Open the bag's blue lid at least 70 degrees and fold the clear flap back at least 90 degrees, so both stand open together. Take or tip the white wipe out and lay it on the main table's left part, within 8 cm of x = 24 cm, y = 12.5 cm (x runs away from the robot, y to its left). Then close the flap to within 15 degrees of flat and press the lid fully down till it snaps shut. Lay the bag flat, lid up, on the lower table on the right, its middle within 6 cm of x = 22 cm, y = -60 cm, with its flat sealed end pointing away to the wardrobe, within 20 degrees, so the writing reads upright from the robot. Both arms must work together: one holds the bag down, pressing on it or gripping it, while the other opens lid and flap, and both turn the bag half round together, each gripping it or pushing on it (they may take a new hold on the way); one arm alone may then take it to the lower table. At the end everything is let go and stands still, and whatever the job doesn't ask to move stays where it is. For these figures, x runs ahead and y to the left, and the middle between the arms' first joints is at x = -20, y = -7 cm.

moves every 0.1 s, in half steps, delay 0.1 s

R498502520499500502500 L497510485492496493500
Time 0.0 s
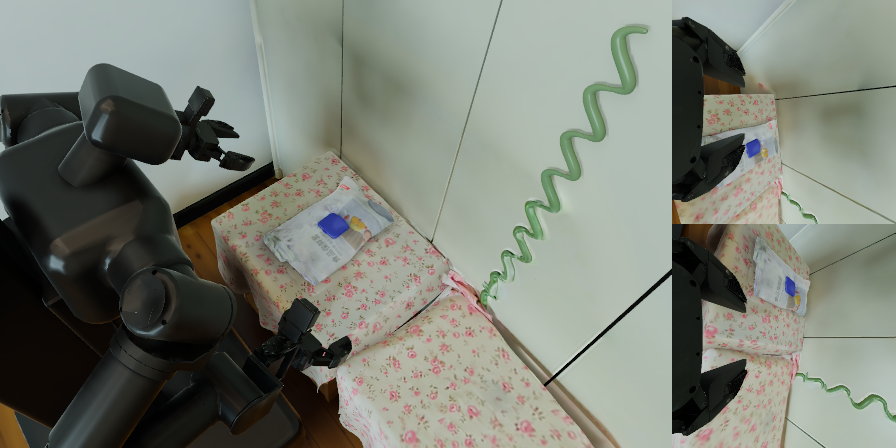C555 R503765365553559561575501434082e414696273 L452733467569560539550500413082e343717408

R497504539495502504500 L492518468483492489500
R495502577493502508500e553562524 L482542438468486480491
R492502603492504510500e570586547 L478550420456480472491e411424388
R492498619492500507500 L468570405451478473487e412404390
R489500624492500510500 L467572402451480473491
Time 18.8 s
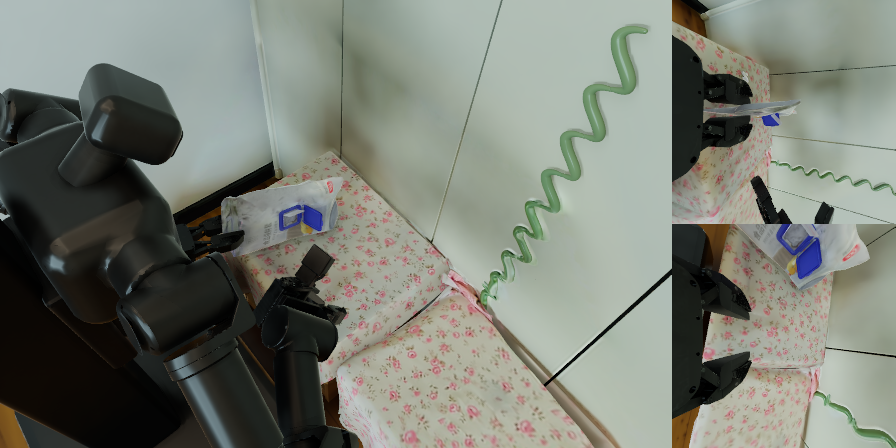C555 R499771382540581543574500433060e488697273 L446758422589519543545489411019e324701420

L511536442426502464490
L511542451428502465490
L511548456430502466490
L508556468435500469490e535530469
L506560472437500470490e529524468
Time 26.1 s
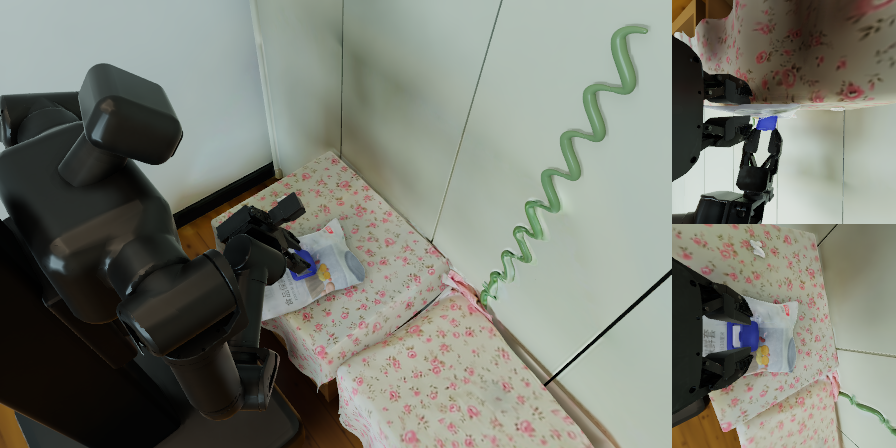C555 R482778415549584521539500408042e455726317 L450791404595500532500400500019e348720401

R477538488
R483536489
R493526492
R495524493
R497518494
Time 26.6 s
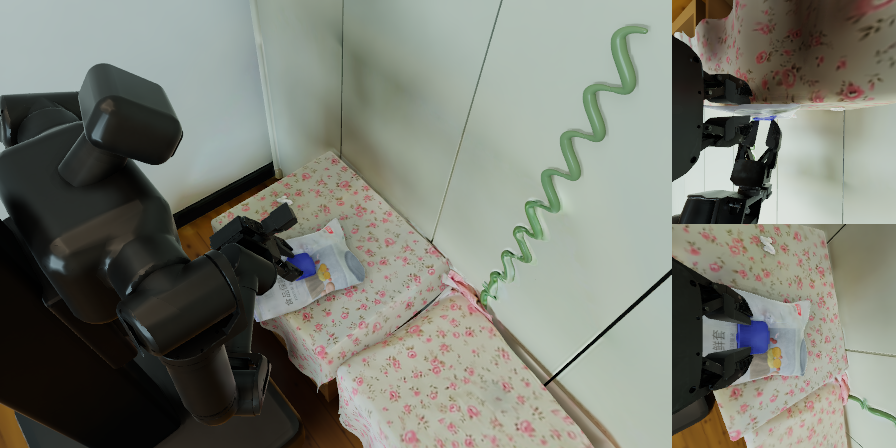C555 R478785414549584522540500408042e452726315 L450791404595500532500400500019e348720401

R498510495
R499482490500500500512
R497462480500500500512e511498481
R495450479502500501509
R496448482
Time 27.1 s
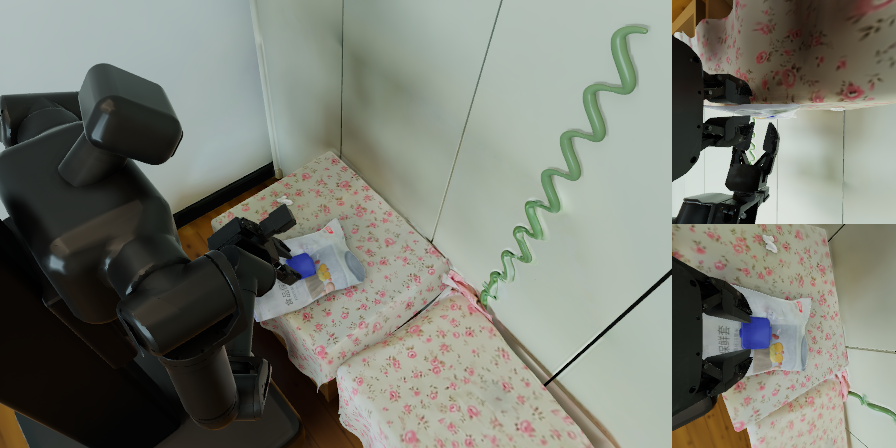C555 R477781410549585521539500408051e453726313 L450791404595500532500400500019e348720401

R496468491
R499490497
hold
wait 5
R509494496504498505500 L500500500500500500520
R516488491510496508500 L500500500500500500520
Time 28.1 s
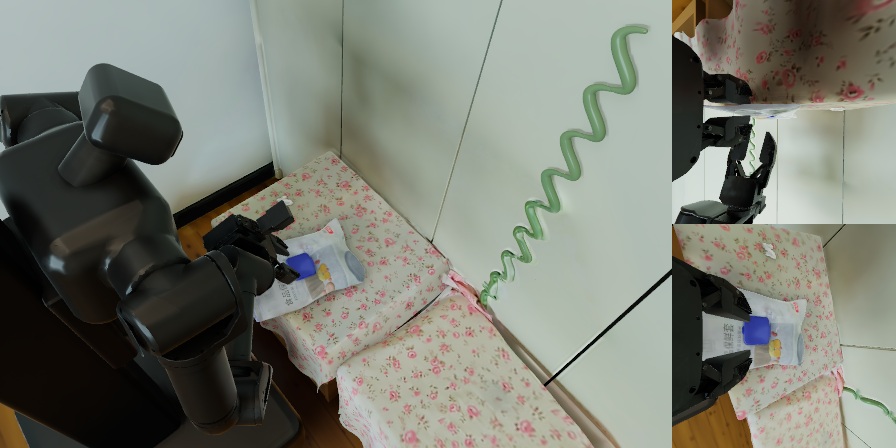C555 R477776409548585522540501408053e454725309 L450791404595500532500400500020e348720401

R538474480521496511508 L500500500500500500516
R545466472528494520508 L500500500500500500507
R558460465531496519510 L506500489500510500500
R560458469531496519507e532458408 L511502481500518500500
R557462467529494518508e530450412 L518502467500534500500
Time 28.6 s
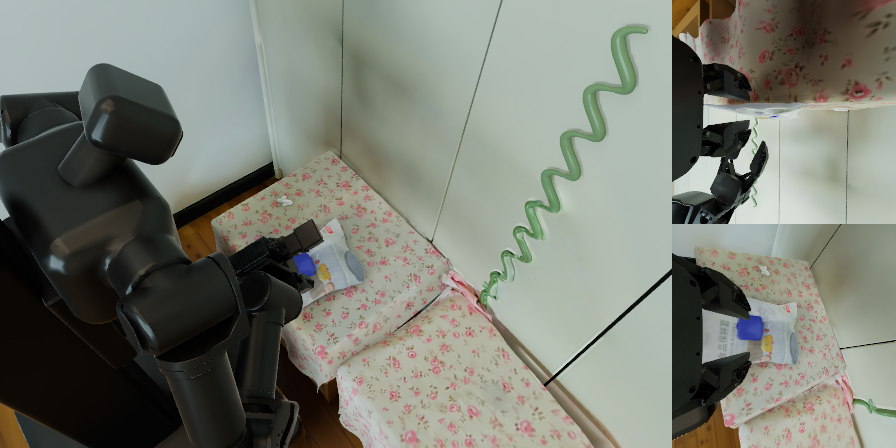C555 R485769403531584544543528414063e464719291 L451791403596500528500400500037e348720403

R560462465529494518506 L526502453500544500500
R560462462528496520508 L521502466503536499500
R563462464529496518506 L516500475501526498500
R555466475529494518505 L508502486500514500463
R551474482528496520500 L501504498502504501463
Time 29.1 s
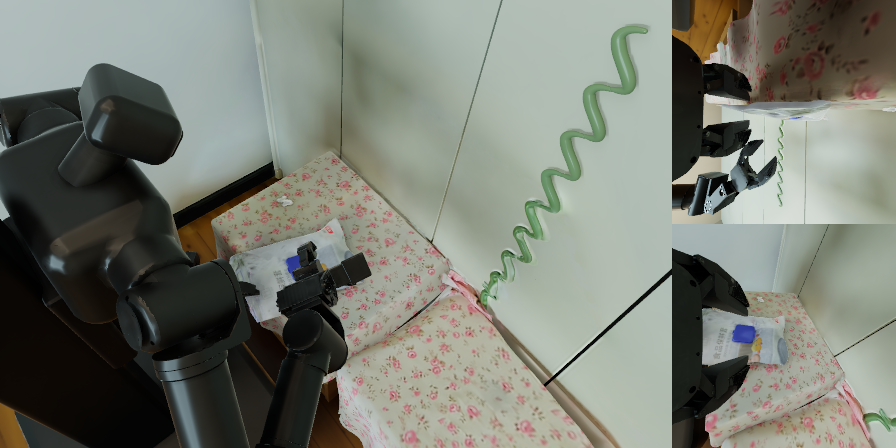C555 R498757396509570571540563433074e474703271 L456791394600499499499400501028e349720413

R537476504530496521500 L498504499501502503472
R526480519528494520500 L497502501500502500488
R519478528529492523500 L497492501505500496486
R523478533531494522500 L498482499509500491486
R520480534531494522505 L501460498514500483486
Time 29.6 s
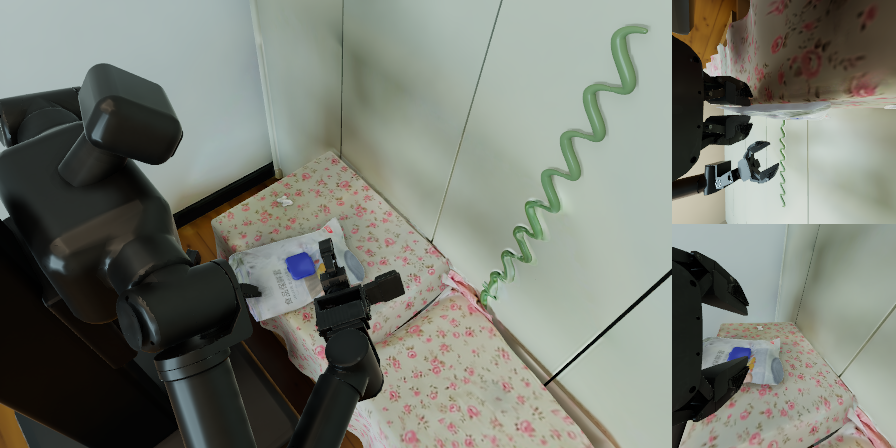C555 R502750401492549587529584455075e479699270 L456790394600498499498400498015e349720414

R518478535530494523505 L500448500519498478490
R519476536530494523505 L505426507513490484490
R517476536530492523500 L510406515507484492490
R517478536530492523500 L509388521503478495490
R518478537531494522500 L508384523501476498490e441468479
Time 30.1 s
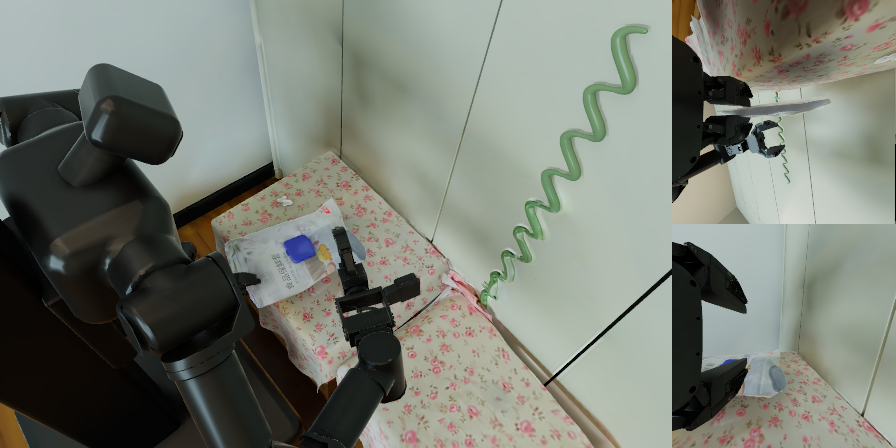C555 R504743410477518596511598484080e484705280 L458772397599487506488402486014e344718413

R514484528523496517500 L507382520499476497490e446468473
R512490520514498512500 L506382526499476497490
R509496509506498506500 L505410521499482497490
R504500505 L503434511499488497490
R504500502 L501470503
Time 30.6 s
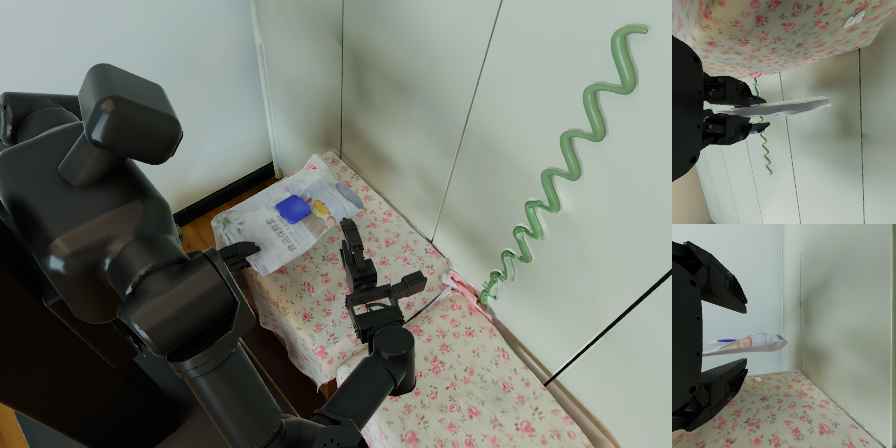C555 R506740415473501596500600499080e488709290 L460747402596486525490402484014e334712408

L500486500
hold
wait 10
R499500518
R496502537500498500500
R490502560500496500493
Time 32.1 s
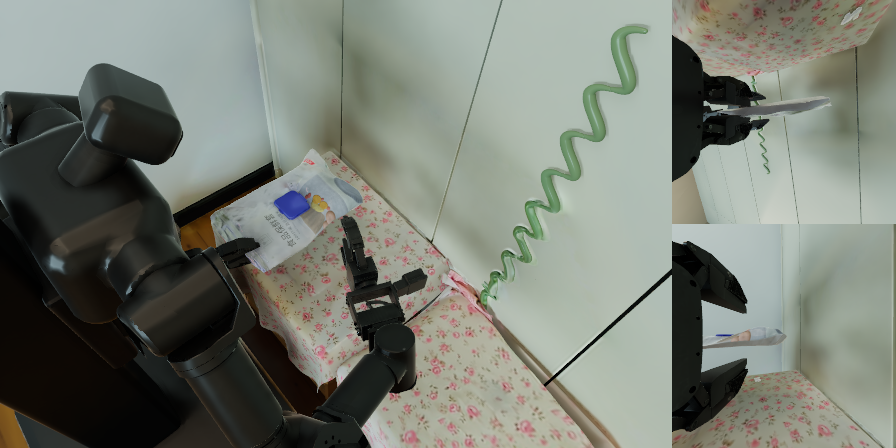C555 R506740417472501596500600499080e488710293 L460744402595486527490402484014e333711408

R487502575500496500493
R481498576500498500486
R481500569500500500489
R487500550500500500493
R493500535
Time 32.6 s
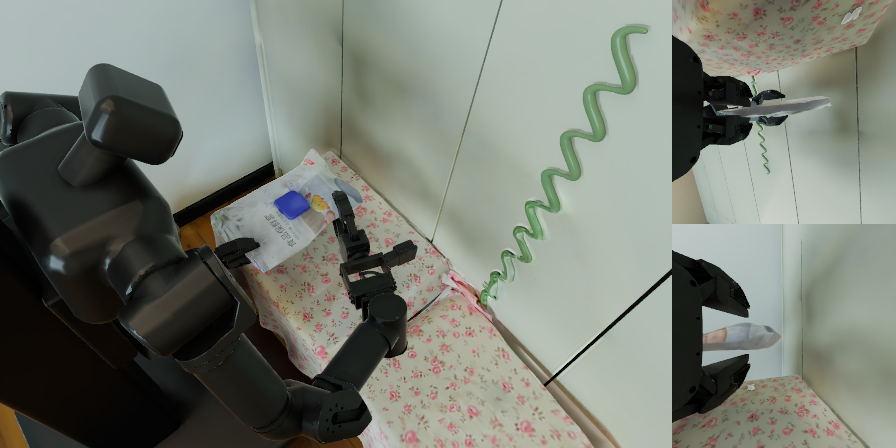C555 R502740435470501595500600499067e489714305 L460744402595486527490402484014e333711408

R499500518500502500486
R499500506500500500493
R501502498500500500486
R501502498500500500486
R501502498500500500486
